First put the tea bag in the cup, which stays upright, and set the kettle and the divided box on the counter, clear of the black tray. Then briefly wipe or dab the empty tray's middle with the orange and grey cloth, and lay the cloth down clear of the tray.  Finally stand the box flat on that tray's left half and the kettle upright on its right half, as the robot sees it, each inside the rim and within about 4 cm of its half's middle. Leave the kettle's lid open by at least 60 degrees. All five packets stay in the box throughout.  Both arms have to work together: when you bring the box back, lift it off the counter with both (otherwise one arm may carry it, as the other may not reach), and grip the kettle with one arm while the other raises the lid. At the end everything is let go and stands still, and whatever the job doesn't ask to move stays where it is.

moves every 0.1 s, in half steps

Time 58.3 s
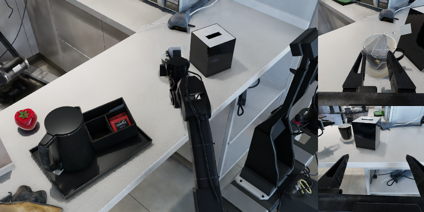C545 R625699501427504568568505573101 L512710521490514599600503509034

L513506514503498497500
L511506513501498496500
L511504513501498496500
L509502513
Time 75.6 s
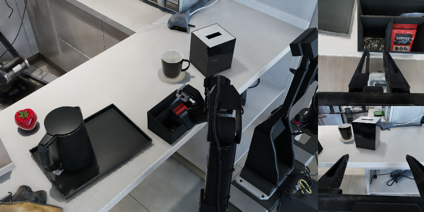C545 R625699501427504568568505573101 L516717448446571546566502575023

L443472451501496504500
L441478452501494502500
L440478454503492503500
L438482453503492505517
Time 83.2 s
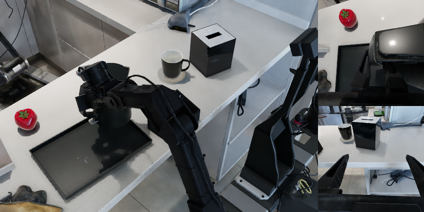C545 R625699501427504568568505573101 L439698452443561555578520559020

L535424581521522514490
L538426579521524514490
L540426580521524512490
L538428577520522512490
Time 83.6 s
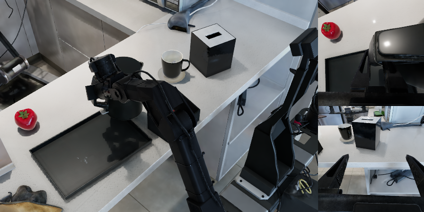C545 R625699501427504568568505573101 L447699465452561563586520546020

L538426577521522512490
L540426578522520510490
L542428579522520510490
L542430580522520510490
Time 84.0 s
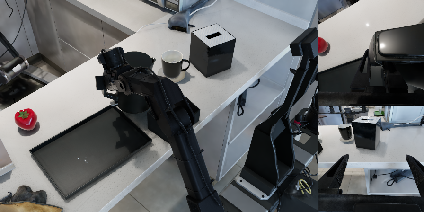C545 R625699501427504568568505573101 L455700478460560569591521535020

L542430579523520509490
L543434577521518508490
L541436576523516509490
L541442576523516507490
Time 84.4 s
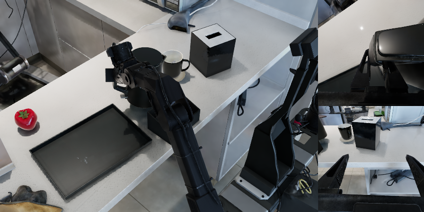C545 R625699501427504568568505573101 L463703490468560573595520524020

L541446574523516507490
L538460565521514506490
L534470557521514506490
L520478541523510507490
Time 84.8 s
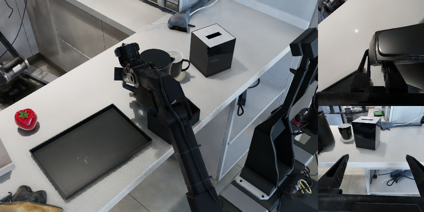C545 R625699501427504568568505573101 L470711499475560576597520516020

L507476527523506507490
L502458515521502506490
L496468505513500504490
L498478501508502502490
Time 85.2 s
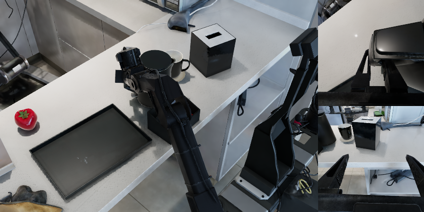C545 R625699501427504568568505573101 L470713501476556579597520516019

L498482501506502502490
L499480502506500502490
L499484502504502501490
L499488502
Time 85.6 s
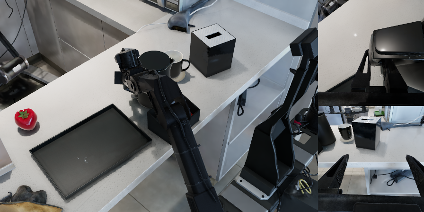C545 R625699501427504568568505573101 L469714500476556579597518516019

L498492499501502502490
L497494497499502502490
L497500497498502501490
L499502498
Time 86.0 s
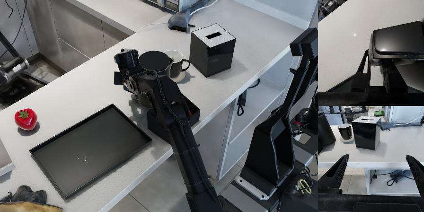C545 R625699501427504568568505573101 L469715500477557579597518516019

hold
hold
hold
hold
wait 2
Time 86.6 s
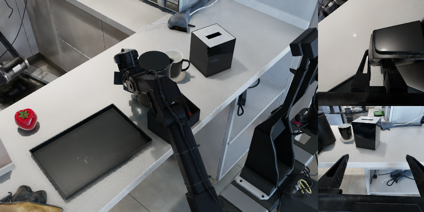C545 R625699501427504568568505573101 L469715500477556579597518515019

hold
hold
L499498498498500499522
L501498498498500499522
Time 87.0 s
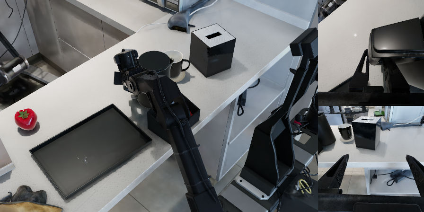C545 R625699501427504568568505573101 L469715500477558579597520514030

L500498500501496498517
L501494504
L501494504
L501496504
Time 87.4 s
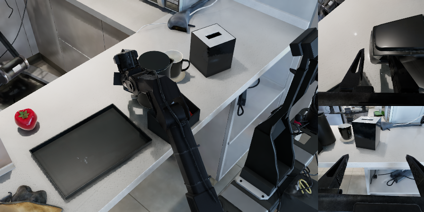C545 R625699501427504568568505573101 L469715499477558578597520514040

L503496505
L509480484
L515464461
L515448446503496497500
L511440441505494497500
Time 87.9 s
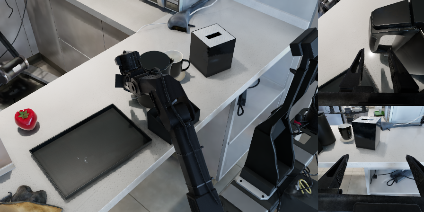C545 R625699501427504568568505573101 L471711491476559577597519515040

L501452438504490495500
L494466434502488492500
L482480432502486492500
L476486431502486492500
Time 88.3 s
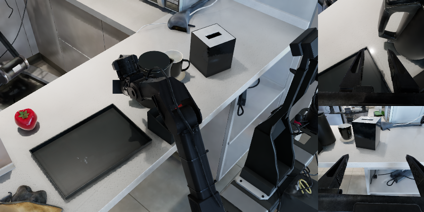C545 R625699501427504568568505573101 L469707478473561575596517520040

L474490432500484492500
L471492434500482492500
L470494437500482492500
L468498437499482489500
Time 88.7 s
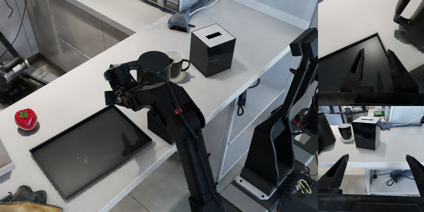C545 R625699501427504568568505573101 L463707465468563570594514530040

L468500437499480489540
L466500436499480489540
L466502436499478489540
L464502436499476489522
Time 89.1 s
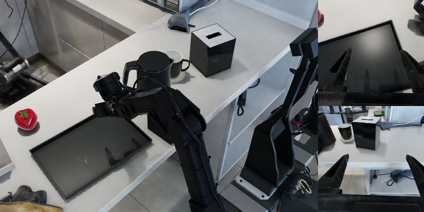C545 R625699501427504568568505573101 L456708452464567564591510541089

L466504436497476489509
L466504436497476489500
L464504438497474489500
L464504438497474489500
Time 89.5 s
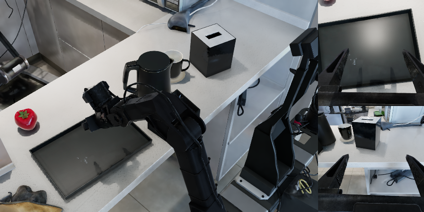C545 R625699501427504568568505573101 L450711439460573556584505553094

L464506438497474489500
L462504437497472489500
L462504437497472489500
L461506439497474489500
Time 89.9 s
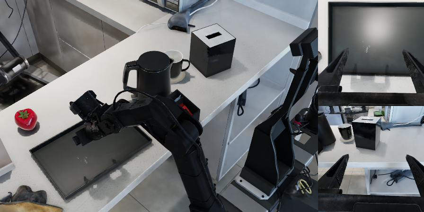C545 R625699501427504568568505573101 L443712426457578546575502566094

L461508439497474489500
L461510439497474489500
L462516437497474489500
L462516437497474489500
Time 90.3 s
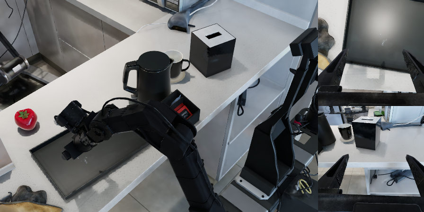C545 R625699501427504568568505573101 L436713413456582537564500577094

L462516437497476489500
L461518439496476491500
L461520439496476491500
L461520439496478491500
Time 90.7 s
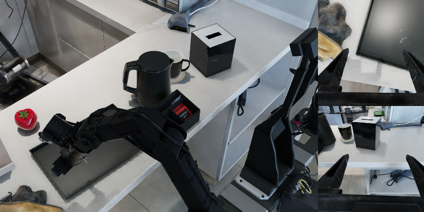C545 R625699501427504568568505573101 L430716401456585528554500584094

L460520437496480491500
L462522437498480491500
L462524437498482493500
L464524438498484493500
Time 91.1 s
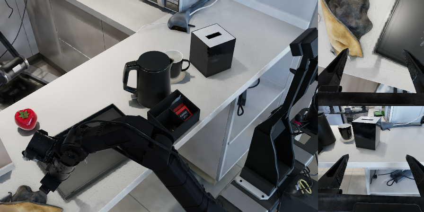C545 R625699501427504568568505573101 L424718390457588522545499589094

L477516462499488496500
L480516469499490496500
L478514469499490496500
L475516464501490496500
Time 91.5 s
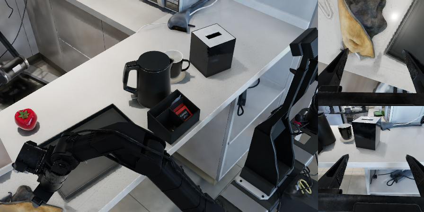C545 R625699501427504568568505573101 L419721381459589518539500592094

L484514475501492496500
L488512482501492496500
L487510486501494498500
L486508484501494498500
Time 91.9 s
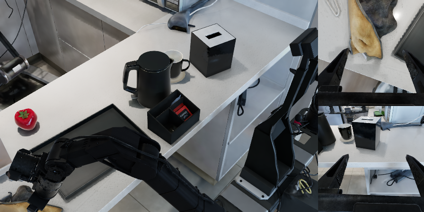C545 R625699501427504568568505573101 L417722377460590516537500593094

L488510484501494498500
L489508487501494498500
L491508489501494498500
L491508489
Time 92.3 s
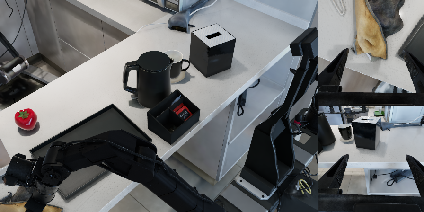C545 R625699501427504568568505573101 L416723374460590515535500594094

L490508491
L493506496
L496504499
L498502501
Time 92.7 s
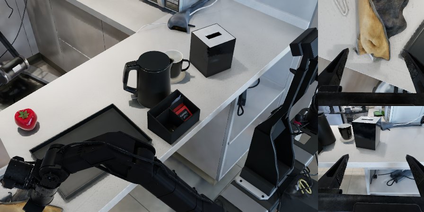C545 R625699501427504568568505573101 L415724373460591515535500594094

L498502501
L498502501
L498502501
L497502503
L497502503
L498502501
L498502501
L498502501
L498502501
L498502501
L498502501
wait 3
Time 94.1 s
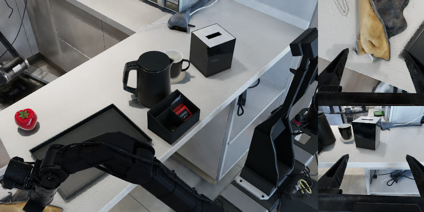C545 R625699501427504568568505573101 L415724373460591515534500594094

hold
L493524504500498500500
L486548504
L486566504499498498500
L488572505
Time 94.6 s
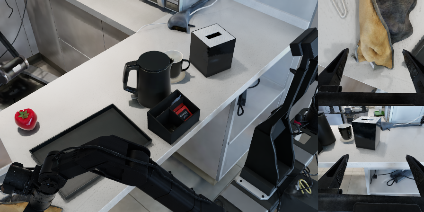C545 R625699501427504568568505573101 L412732373459590514533500595094

L486562506
L486552506
L493532504501498498460
L499514504501498498460
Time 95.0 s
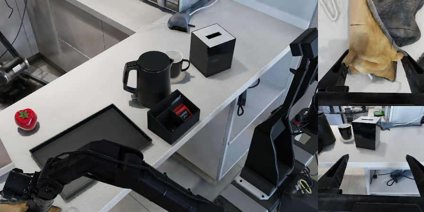C545 R625699501427504568568505573101 L409739375459590515532499595078

L501508498498500499460
L502510499499500498460
L504512501499500498460
L506512502499502496460
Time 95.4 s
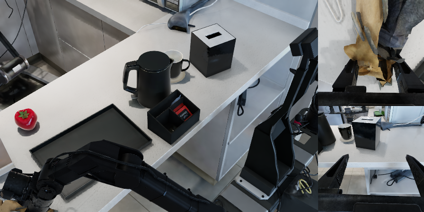C545 R625699501427504568568505573101 L408738374458590514531500595052

L505512504499502496460
L505512504499500496460
L505486504
L505462504
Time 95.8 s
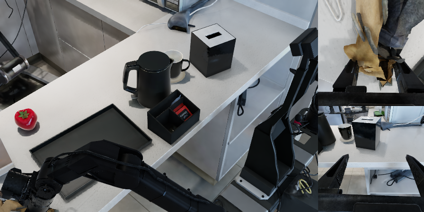C545 R625699501427504568568505573101 L409737374461591513531499595052

L503442503
L497428503
L495420503500502506490
L495418503500502506490
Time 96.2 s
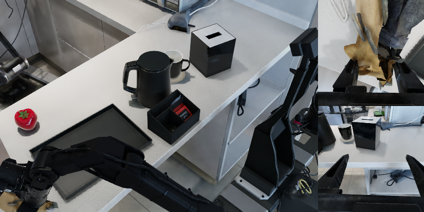C545 R625699501427504568568505573101 L410726374462592514531499595051

L498422501
L496428501
L496454501
L496482501
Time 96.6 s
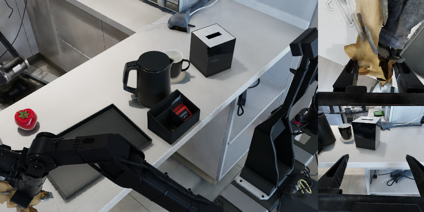C545 R625699501427504568568505573101 L409715374459590514531499595051

hold
hold
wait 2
L514498525
L525498551500504500490
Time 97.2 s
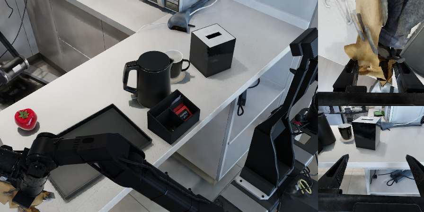C545 R625699501427504568568505573101 L411717376462591514532499595051

L530492571500508500490
L527482574499506504490
L525482572501506504490
L527486572501508502490
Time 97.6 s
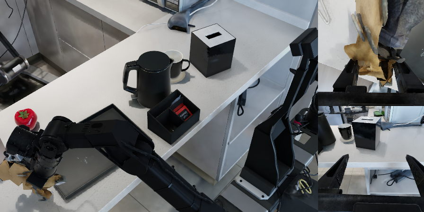C545 R625699501427504568568505573101 L416716390462591515536499593051

L526488570499508502490
L525488572499508504490
L527488572501510502490
L527488572501510502490
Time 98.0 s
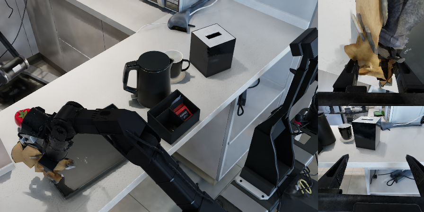C545 R625699501427504568568505573101 L421715404463591517541499591051

L526488570501508502490
L528490570501508502490
L530490571499508502490
L532492569499508502490
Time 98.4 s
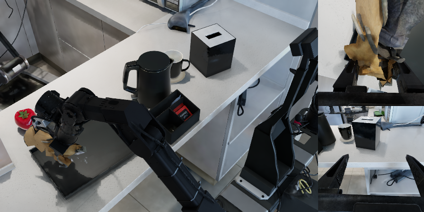C545 R625699501427504568568505573101 L427714417463591519545499589051

L535496568501508502490
L538500565
L543504560500504500490
L548504559
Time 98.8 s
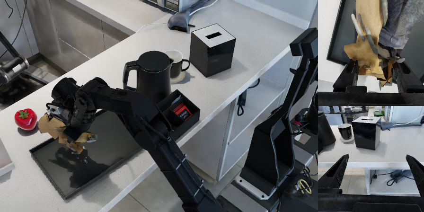C545 R625699501427504568568505573101 L435715429464591520548499588051

L550514552
L549518547
L534538528
L517556513
